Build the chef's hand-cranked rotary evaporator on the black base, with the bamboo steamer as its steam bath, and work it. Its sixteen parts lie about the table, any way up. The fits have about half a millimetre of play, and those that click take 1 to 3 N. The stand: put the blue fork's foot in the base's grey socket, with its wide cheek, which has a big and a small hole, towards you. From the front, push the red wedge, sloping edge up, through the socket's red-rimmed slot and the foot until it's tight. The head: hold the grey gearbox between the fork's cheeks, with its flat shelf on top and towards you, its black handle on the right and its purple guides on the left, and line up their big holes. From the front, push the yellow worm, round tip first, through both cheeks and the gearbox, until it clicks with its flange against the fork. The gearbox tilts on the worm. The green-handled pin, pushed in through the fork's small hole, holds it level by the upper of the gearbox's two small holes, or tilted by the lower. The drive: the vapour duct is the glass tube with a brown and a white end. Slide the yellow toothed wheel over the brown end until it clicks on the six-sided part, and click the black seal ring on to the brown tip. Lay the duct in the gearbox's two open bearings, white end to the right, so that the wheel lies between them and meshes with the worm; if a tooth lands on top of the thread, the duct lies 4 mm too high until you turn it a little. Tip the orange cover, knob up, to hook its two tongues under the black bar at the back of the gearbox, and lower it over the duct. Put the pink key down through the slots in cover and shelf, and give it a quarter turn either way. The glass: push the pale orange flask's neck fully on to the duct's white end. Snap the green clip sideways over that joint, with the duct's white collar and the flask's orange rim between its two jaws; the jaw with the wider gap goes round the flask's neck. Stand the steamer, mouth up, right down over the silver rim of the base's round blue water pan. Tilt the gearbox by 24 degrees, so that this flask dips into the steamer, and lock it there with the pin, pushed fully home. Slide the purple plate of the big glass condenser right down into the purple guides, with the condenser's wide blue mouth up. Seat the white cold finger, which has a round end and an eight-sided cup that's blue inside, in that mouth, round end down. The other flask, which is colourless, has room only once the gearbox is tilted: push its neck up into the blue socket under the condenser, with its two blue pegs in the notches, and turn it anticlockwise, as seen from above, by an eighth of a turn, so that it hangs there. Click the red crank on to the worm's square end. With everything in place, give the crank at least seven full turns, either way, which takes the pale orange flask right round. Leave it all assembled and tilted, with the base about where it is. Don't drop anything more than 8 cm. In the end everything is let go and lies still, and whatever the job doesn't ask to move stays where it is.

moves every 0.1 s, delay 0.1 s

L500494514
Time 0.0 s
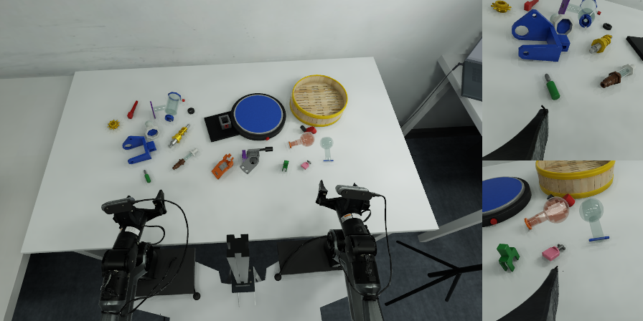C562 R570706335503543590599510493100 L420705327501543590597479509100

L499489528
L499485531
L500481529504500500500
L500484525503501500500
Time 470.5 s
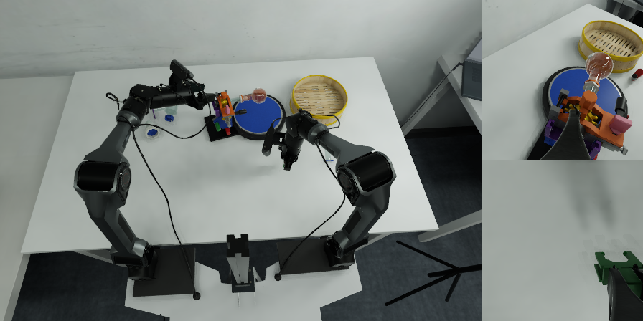C562 R535718362500600501524499597011 L469674403572547551562487423054

hold
R500497501501504501490
R501494503502509502490
R501489504503515503490
R501485505503520505490
R500483506504523506490
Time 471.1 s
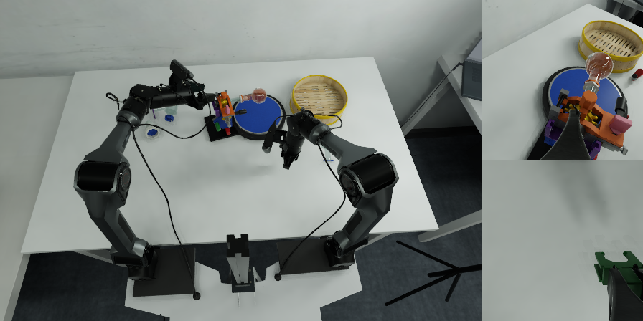C562 R535715363498600504537497593011 L469674403572547551562487423054

R500482505504524507490
R499482505503524508490
R499482505503524508490
R500482505503524508490
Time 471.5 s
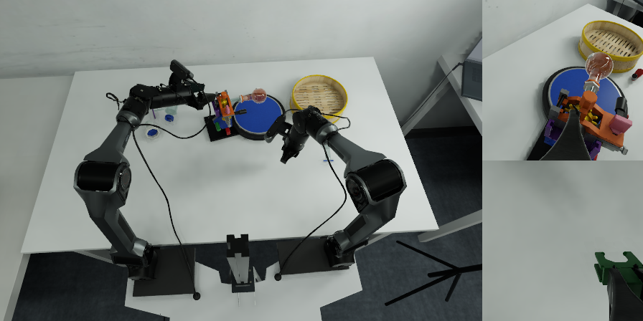C562 R535709365493599510560497580011 L469674403572547551562487423054

R500482504503524508490
R500481504503524509490
R500481504503523509490
R500481503502523510490
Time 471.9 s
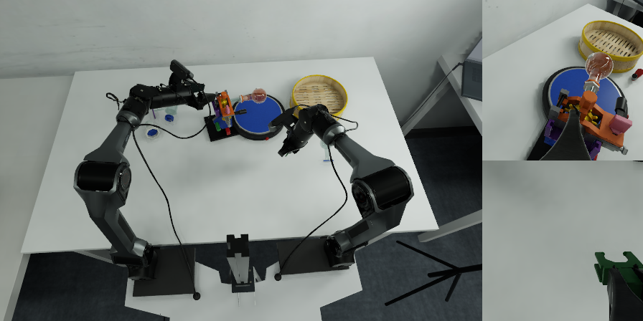C562 R535704366489598515576499565011 L469674403572547551562487423054

R500481503502523510490
R501480503502523511490
R501480503502523511490
R501480503502523511490
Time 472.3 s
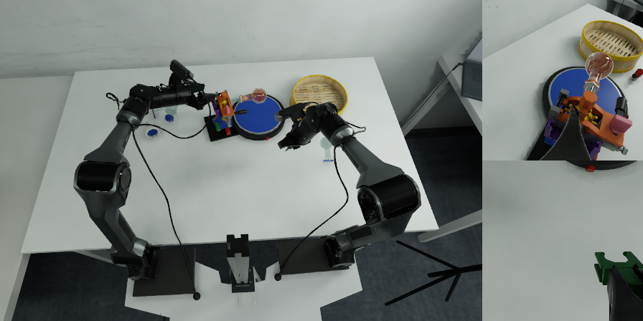C562 R536696367483596522591507540011 L469674403572547551562487423054

R500480503502523511490
R501479502501523511490
R501479502501523512490
R501479502501522512490
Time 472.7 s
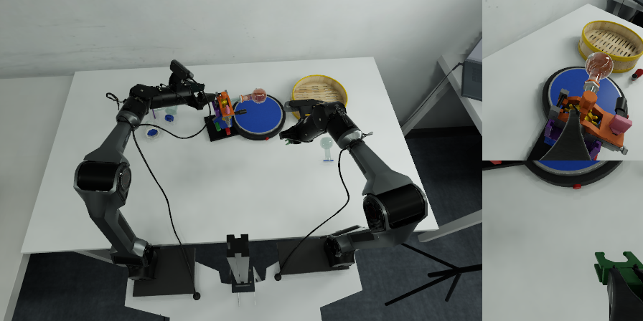C562 R537690367479594528597517516011 L469674403572547551562487423054

R501479502501522513490
R501479501501522513490
R502479500501522513490
R502479500501521513490
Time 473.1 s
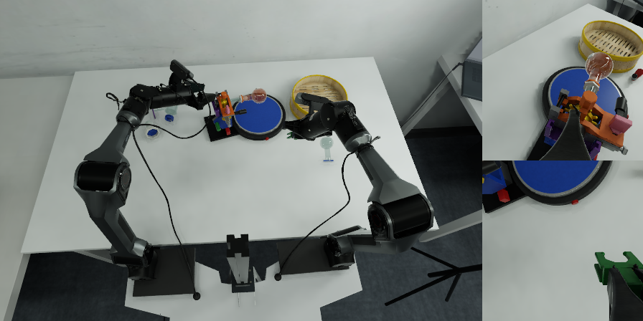C562 R537684367475591534596528496011 L469674403572547551562487423054

R502479500501521514490
R501479502501521514490
R500479504501521514490
R494484516500522513490
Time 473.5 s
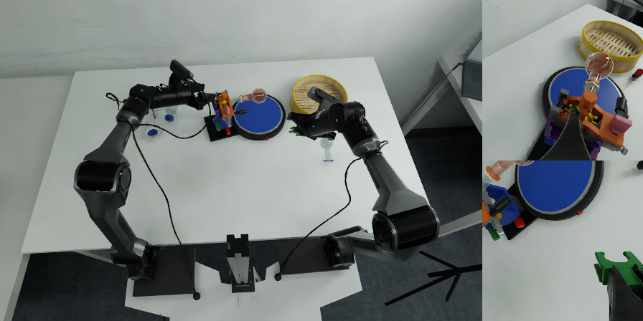C562 R538676367472587541586542471011 L469674403572547551562487423054

R488489527499522512490
R482496537499521510490
R479504543498520508490
R483506537499516505490
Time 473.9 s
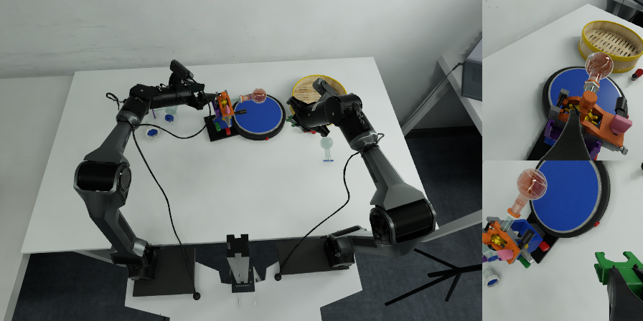C562 R533673376472584546570551450011 L469674403572547551562487423054

R481507536500515505490
R477508536500515506490
R477508534501514506490
R474509534501514507490
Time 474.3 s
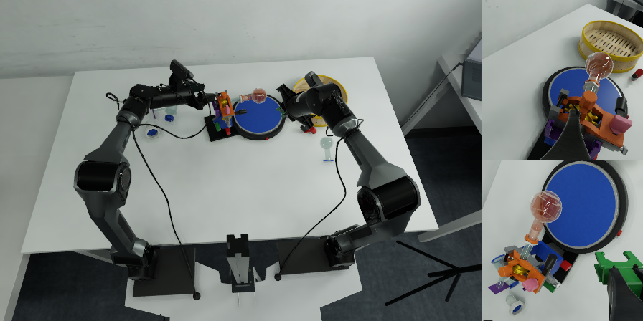C562 R526675386475584549557553438011 L469674403572547551562487423054

R472510534501514507490
R471510533501513507490
R469512531501513508490
R467513530502513509490
